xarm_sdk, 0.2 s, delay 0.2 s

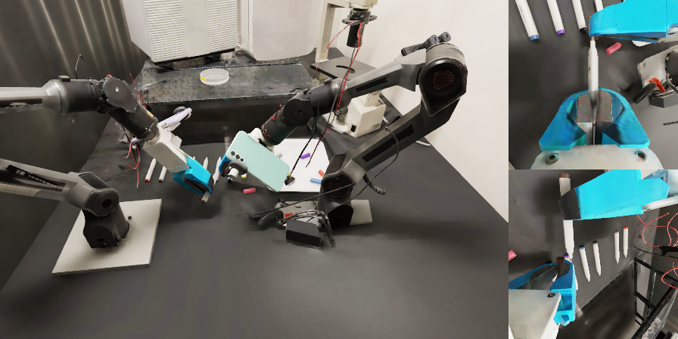R 150 -10 49, 31 57 -76, 31 70 64, 9. L 68 38 63, 3 -55 -83, -34 -79 51, 10. Camera -499 -22 569, 78 -8 -62, -11 -99 -1
right.set_servo_cartesian([150.1, -9.7, 48.5, 139.8, 2.3, 154.5])
right.set_gripper_position(58)
left.set_servo_cartesian([67.8, 38.5, 63.2, 148.4, -12.1, -16.2])
left.set_gripper_position(60)

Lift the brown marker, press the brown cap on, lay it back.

right.set_servo_cartesian([155.3, -14.9, 50.8, 140.7, 2.4, 154.3])
right.set_gripper_position(0)
left.set_servo_cartesian([70.5, 37.6, 63.8, 148.5, -10.1, -17.0])
left.set_gripper_position(0)
